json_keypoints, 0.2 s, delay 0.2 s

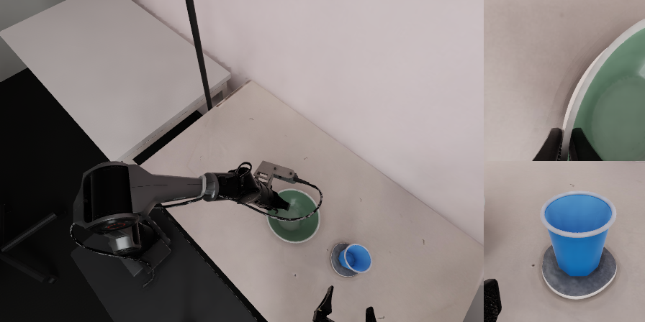R 271 -212 102, 88 26 -39, 29 -96 0, 93. L 339 85 54, 30 -25 -92, 25 -91 33, 8. Camera 142 19 751, 31 30 -90, 69 -72 0
{"right": {"points": [165.2, -244.1, 148.9, 254.7, -158.2, 101.9, 287.2, -266.6, 102.0]}, "left": {"points": [303.0, 114.9, 164.1, 342.8, 71.9, 58.4, 335.8, 97.6, 49.1]}}

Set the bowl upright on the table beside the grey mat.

{"right": {"points": [165.1, -244.4, 149.1, 254.5, -158.2, 102.1, 287.2, -267.1, 102.3]}, "left": {"points": [290.1, 120.9, 184.8, 334.0, 60.8, 85.1, 318.9, 121.6, 63.7]}}
